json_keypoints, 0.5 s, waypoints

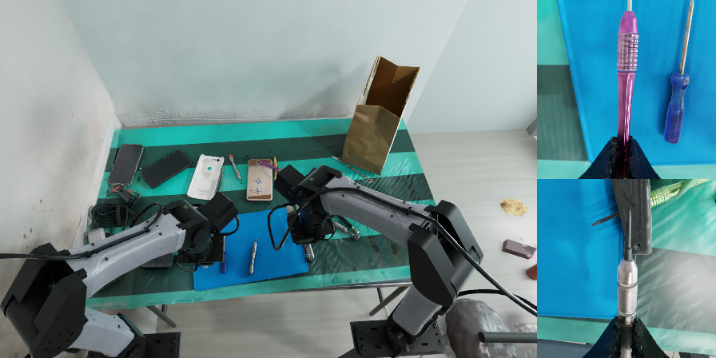R 225 -115 80, -1 -2 -100, 18 -98 1, 9. L 198 145 62, 11 4 -99, 0 -100 -4, 8. Camera -109 5 864, 56 -3 -83, -6 -100 0
{"right": {"points": [226.5, -113.1, 199.6, 222.2, -100.9, 79.4, 227.4, -129.3, 79.8]}, "left": {"points": [184.6, 140.2, 181.0, 197.8, 130.8, 61.3, 197.7, 158.6, 62.4]}}

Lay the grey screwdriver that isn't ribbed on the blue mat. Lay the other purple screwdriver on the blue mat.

{"right": {"points": [215.4, -58.6, 177.0, 214.6, -49.7, 56.9, 214.8, -69.7, 57.1]}, "left": {"points": [162.3, 147.9, 162.6, 184.6, 139.0, 44.6, 184.5, 159.0, 44.7]}}
